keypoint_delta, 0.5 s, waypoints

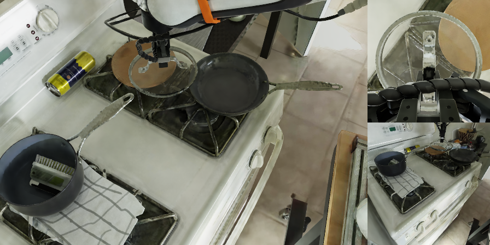R -50 619 584, -1 100 -1, -13 0 99, 17. Camera 785, 0 84 55, 100 0 0

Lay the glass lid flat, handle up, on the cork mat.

R444512587493501518509500485
